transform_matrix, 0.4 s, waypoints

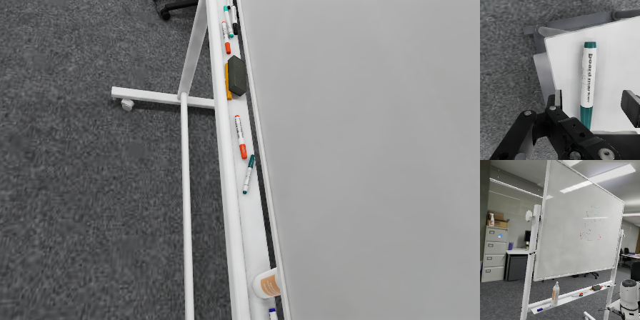R 84 260 53, -6 -24 -97, -18 -95 25, 66. Camera 838 514 708, -32 -45 -84, -95 10 31
matrix: 0.982 -0.180 -0.059 0.084 -0.189 -0.953 -0.238 0.260 -0.013 0.245 -0.969 0.053; gripper: 0.066

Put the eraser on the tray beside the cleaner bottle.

matrix: 0.984 -0.176 -0.039 0.094 -0.180 -0.953 -0.243 0.264 0.005 0.246 -0.969 0.087
